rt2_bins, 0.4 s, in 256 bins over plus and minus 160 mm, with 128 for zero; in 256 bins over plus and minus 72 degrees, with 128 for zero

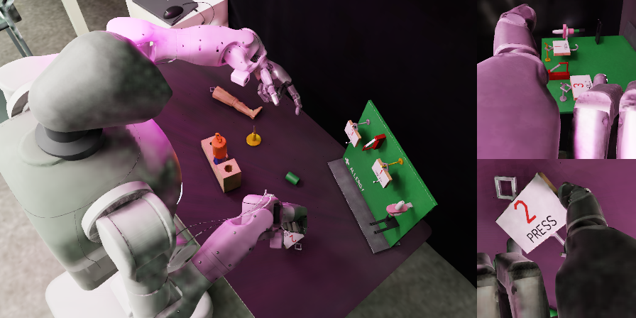R 352 -326 53, -5 -47 -88, -100 7 1, 62, tips -56 -61 201, -54 -138 201, -26 -78 97, -6 -81 91, 13 -87 80. L 530 -76 264, -56 -81 -18, 63 -27 -73, 84, tips -61 52 195, -65 151 194, -28 80 95, -8 83 91, 11 89 81. Camera -20 -527 1156, 33 39 -86, 77 -64 0

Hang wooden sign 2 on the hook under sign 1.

0 136 130 129 124 126 130 202 128 128 128 128 128 128 128 128 128 128 128 128 128 128 128 128 128 128 128 128 128 25 128 128 128 128 128 128 128 128 128 128 128 128 128 128 128
